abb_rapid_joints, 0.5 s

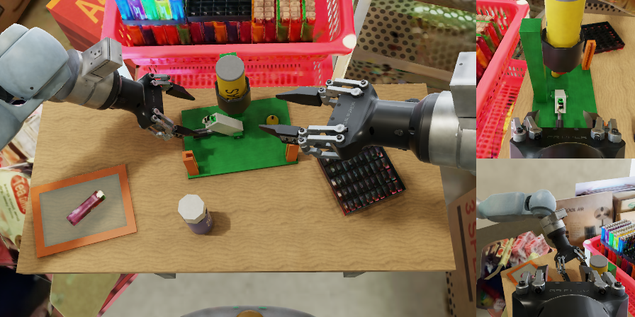R joints -108 -7 93 130 99 -33 -20, 380 -54 856, 33 83 -45, 89 -43 -13, 49. L joints -10 -35 40 -96 -36 36 57, 488 82 623, 8 -64 -77, -99 -12 -1, 69. Camera 136 -29 1364, 34 4 -94, -1 -100 -4
T_ROB_R: MoveAbsJ [-107.7,-7.4,92.8,129.7,99.0,-33.5,-19.7], vmax, fine, tool0;
T_ROB_R: g_MoveTo 48.7;
T_ROB_L: MoveAbsJ [-10.0,-35.2,39.5,-96.3,-36.4,35.6,57.1], vmax, fine, tool0;
T_ROB_L: g_MoveTo 69.3;

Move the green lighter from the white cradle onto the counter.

T_ROB_R: g_MoveTo 50.1;
T_ROB_L: MoveAbsJ [-9.2,-36.4,40.1,-95.7,-36.7,35.1,55.5], vmax, fine, tool0;
T_ROB_L: g_MoveTo 33.8;
